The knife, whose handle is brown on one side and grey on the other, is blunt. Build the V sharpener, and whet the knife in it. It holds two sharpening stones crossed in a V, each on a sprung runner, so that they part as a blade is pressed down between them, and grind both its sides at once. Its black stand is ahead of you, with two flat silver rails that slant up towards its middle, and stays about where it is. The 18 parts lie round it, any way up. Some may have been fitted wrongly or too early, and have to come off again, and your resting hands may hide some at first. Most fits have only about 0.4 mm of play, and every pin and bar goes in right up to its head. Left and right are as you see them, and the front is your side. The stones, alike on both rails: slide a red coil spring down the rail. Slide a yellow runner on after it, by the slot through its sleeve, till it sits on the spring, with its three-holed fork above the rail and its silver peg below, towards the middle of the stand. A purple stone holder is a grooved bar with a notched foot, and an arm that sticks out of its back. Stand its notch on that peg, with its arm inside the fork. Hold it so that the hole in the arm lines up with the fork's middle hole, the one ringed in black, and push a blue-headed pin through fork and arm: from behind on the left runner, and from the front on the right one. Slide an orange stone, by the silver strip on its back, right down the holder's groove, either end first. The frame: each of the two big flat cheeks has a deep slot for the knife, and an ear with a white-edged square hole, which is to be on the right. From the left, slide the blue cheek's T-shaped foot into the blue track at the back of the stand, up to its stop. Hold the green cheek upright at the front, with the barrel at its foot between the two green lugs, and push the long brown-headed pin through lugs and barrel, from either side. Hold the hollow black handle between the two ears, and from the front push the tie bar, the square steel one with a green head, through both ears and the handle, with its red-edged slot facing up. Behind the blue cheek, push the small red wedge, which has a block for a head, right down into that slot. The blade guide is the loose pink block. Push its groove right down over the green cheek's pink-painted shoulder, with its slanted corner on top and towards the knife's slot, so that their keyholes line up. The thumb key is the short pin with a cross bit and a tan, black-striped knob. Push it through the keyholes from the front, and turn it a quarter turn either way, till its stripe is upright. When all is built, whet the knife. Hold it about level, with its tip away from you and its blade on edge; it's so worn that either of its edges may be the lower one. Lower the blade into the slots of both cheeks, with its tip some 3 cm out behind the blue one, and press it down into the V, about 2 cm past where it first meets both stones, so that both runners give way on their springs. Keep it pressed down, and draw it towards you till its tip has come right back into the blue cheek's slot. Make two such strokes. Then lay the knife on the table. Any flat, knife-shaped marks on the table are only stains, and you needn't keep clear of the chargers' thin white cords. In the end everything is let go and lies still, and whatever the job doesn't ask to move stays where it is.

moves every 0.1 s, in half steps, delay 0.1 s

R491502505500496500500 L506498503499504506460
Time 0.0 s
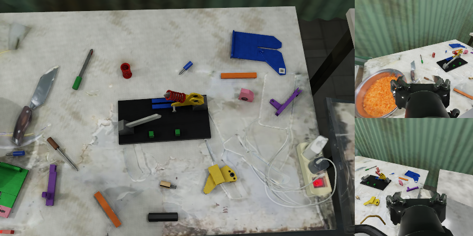C569 R605678306466557575591501541088e605651161 L384681297528557577594502465088e393645155

R482504509498490498500 L511498504500506512460
R460512520497478495500e544448526 L529496511500516526470e486450502
R445518527495472495500e558434538 L540498515500524536489e481436505
R425530534489464492500 L558504518500532549500
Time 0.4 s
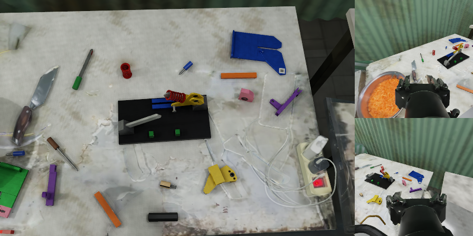C569 R599679309459558570586500550088e611647165 L386681299525561575590514458050e391641155

R411532544490460488500 L567504522503538555500
R399532548490456488500 L579502524507544556500
R399532548490456488500e575454629 L579504526509546556500
R401532548488456486500e567452645 L579510524509548554500e466464533
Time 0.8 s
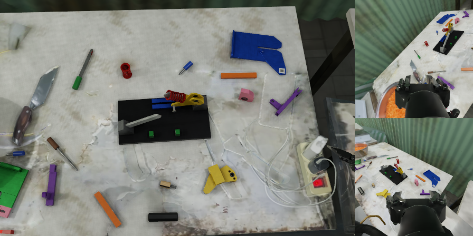C569 R580685318446566552568498573088e626638185 L398681304519567572563547439049e386633159

R402534548489458484500 L581510524509550552500e465468539
R402532548489458482500 L578514521512550549500
R402532548489458482500 L577512523512552547500
R404532551491460482500 L578518521510552546500
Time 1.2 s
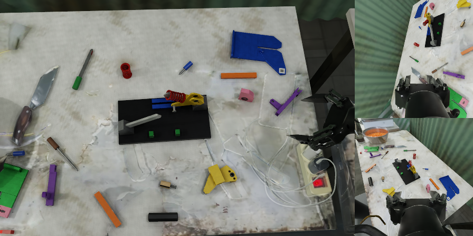C569 R558692327442576529542497591088e636630218 L412683310518568571516569430049e379628167

R406534551491460480500 L577516523512554547500
R406534549490460478500 L578516521513554545500e458508566
R406532551492460478500 L576518521513556543500e459516572
R417528549494464479500 L575516523511556540500
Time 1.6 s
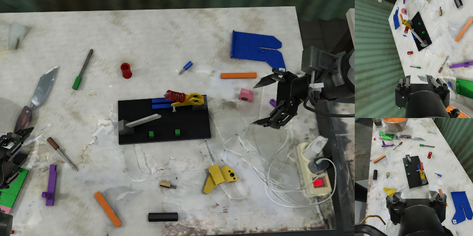C569 R537699336449586507512500599088e631625254 L426686315521568570465572440049e370626180

R427524546495468479500 L571516522511556542500
R443518539497474483500 L567518524511556542500
R454514533496478485500 L567520524511556540500
R474510522498486489500e450470552 L565520525509558540500
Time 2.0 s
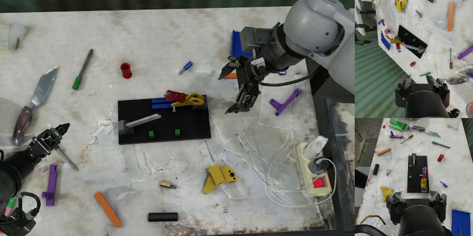C569 R523704343461592493490503599088e617621279 L441689320528569566425559470049e363627198

R483504515499490494500e466470531 L565522525509558542500
R498502512 L562520529511556542500
L565520525509556540500
L562520527509556540500
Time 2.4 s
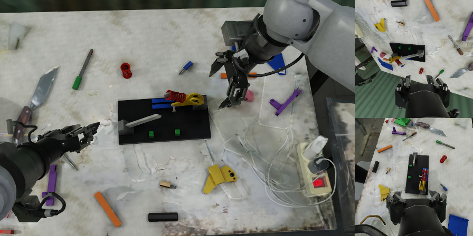C569 R520705345465593490484504599088e610617286 L454693324532575558406532510049e360628221

L562518531511556542500
L562518531511556542500e525480628
Re498482500 L563520533511556542500e537468630
Re496480499 L557524532513554545500
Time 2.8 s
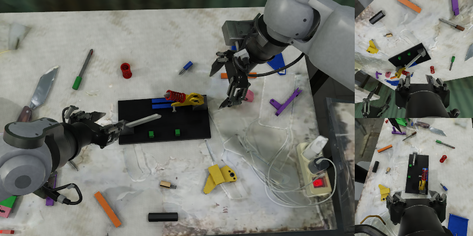C569 R520705345465593490484505599088e610617286 L467698329531580551414501550049e364627246

L560526530513554545500
L562528529512554547500e580414625
L557528532512552547500e603378619
L549528535516552549500
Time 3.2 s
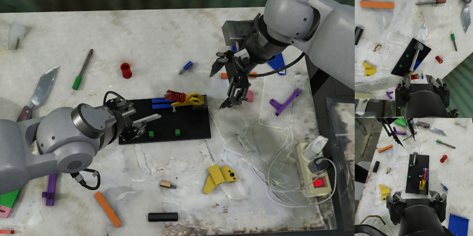C569 R520705345465593490484505599088e610615286 L481704334524585547444472578049e378617272

L549532537516552547500
L551536535518552548500e647412580
Re498484500 L548538539520550548500e659420568
Re496484499 L543538534519544544500
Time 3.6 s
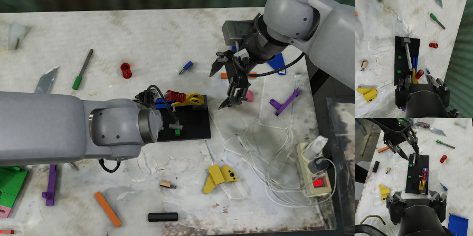C569 R520705345465593490484505599088e610614286 L492711341514585551490450586049e404598290

L539536533520538538500
L530534527515532529500e628462522
L523534520512526524500e618464510
L506518521511516518500
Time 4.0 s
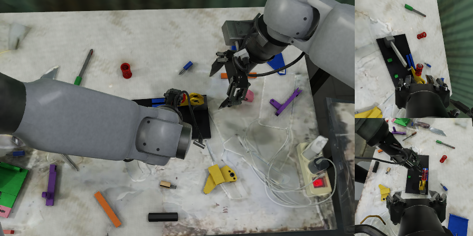C569 R520705345465593490484505599088e609613286 L500718346509581558525442577049e429590297

L506512513507510509500
L503506509503504505500e526494500
L500504502e518494499
hold
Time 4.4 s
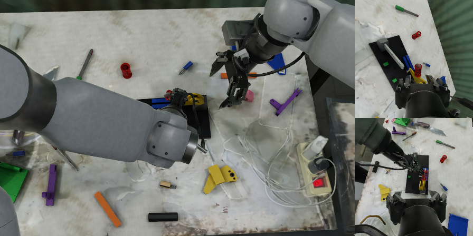C569 R520705345465593490484505599088e609613286 L501721348507579561534441573049e439588298

hold
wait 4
L503508507
L504518513501500504500
L505534521501498506500
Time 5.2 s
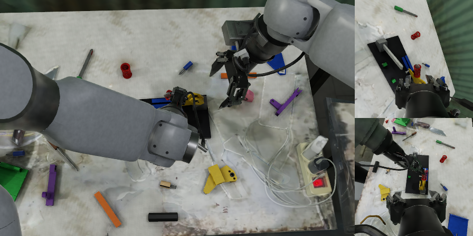C569 R520705345465593490484505599088e609613286 L501721349506579561534441573049e441589298

L506542525501498508500
L502540525
L502534523
L500524514
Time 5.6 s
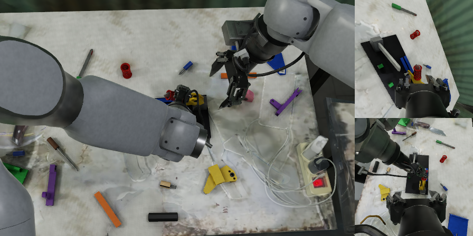C569 R520705345465593490484505599088e609613286 L503728354503578562536441572049e446594301

L501516508
L500510502498500500460
L498506500498500500460
L498502498500500500462
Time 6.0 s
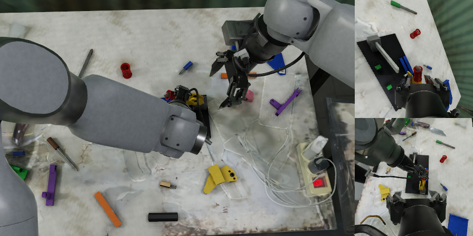C569 R520705345465593490484505599088e609613286 L503730356503579562536442573032e447596302

L500500500500500500475
L500502500500500500475
L500502500500500500475
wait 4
L496500499
L494498501
L490496500
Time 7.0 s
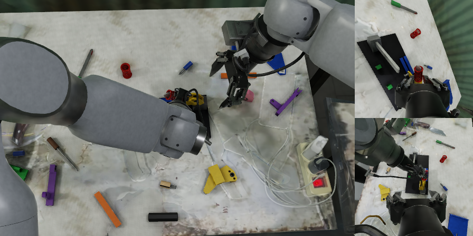C569 R520705345465593490484505599088e609613286 L503731356503579562536442573026e447596302

L486494500
L486492500
L486492500
L490494500
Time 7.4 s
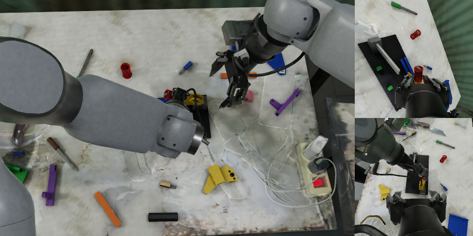C569 R520705345465593490484505599088e609613286 L501730356503579562536442573026e446595302

L494498501
L496498501
L496498501
L496500501
L496500501
L496498501
L496498501
L496500501
L496500501
L496498501
L496498501
L496500501
L486494500
L478488500
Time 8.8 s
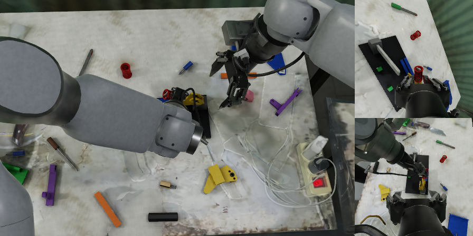C569 R520705345465593490484505599088e609613286 L501729356503579562536442573026e445594302

L467480501
L464478500
L464478500
L464478500
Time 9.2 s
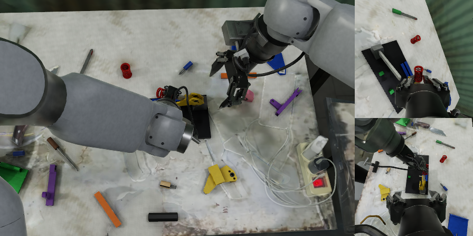C569 R520705345465593490484505599088e609613286 L496726355504579562536442573026e441591300

L464478500
L462478500
L466480498
L474482498
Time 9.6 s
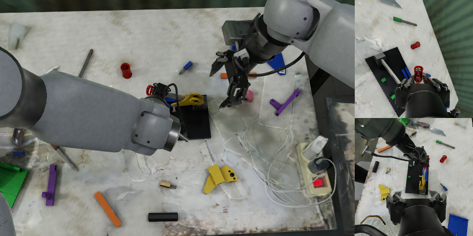C569 R520705345465593490484505599088e609613286 L490722355503579562536441573026e437587297

L489490496
L494496497
L499500496
hold
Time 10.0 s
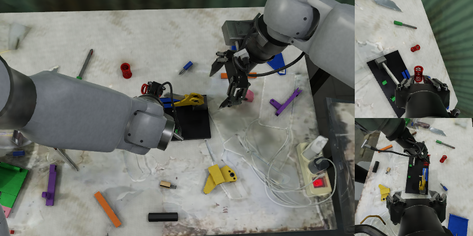C569 R520705345465593490484505599088e609613286 L487720355503579562536442573026e435585295

hold
hold
L500486500
L500472500
L509454497497498483490
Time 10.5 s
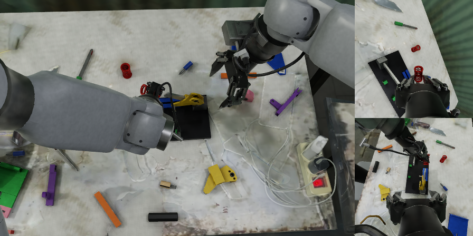C569 R520705345465593490484505599088e609613286 L487719355502579561536442573026e433583294

L518446491494500464490
L521450483485500445490
L525462474477500433490
L521478473470498428490
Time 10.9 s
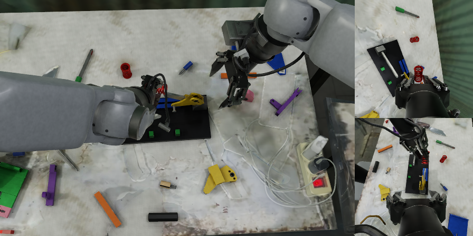C569 R520705345465593490484505599088e609613286 L492709352528579554519440578026e416582287

L523492471463500429490
L519510475457500432490
L517518481454502435490
L513530484455504444490
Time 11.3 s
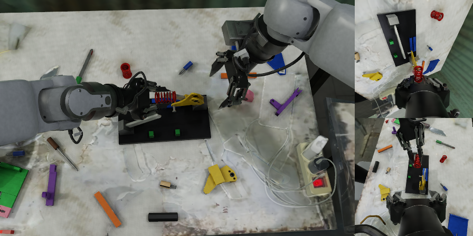C569 R520705345465593490484505599088e609613286 L499707344568567531495462592026e394596282

L508536489458506450490
L501540494466506464490
L494544499472504473490
L498532502483502483490
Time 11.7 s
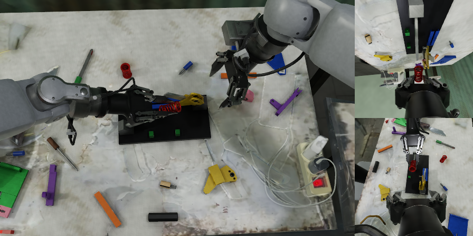C569 R520705345465593490484505599088e609613286 L501712340588547510492493599026e390614286

L496528501491502492490e492554501
L500510502e490534496
L499502506
L501500504
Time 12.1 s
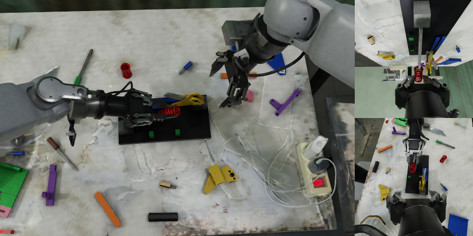C569 R520705345465593490484505599088e609613286 L500717339590542506494499600026e389623287

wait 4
L498502500
L494504499500498502490
L494504499
L492504499
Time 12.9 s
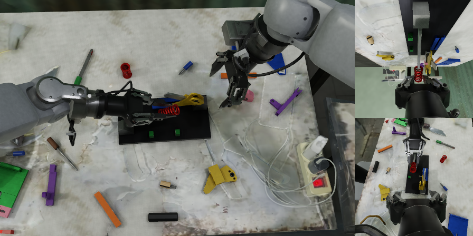C569 R520705345465593490484505599088e609613286 L500717340590543507493499600026e389623286

L492504499e486518487
L492504499e482522485
L493502503
L494502501
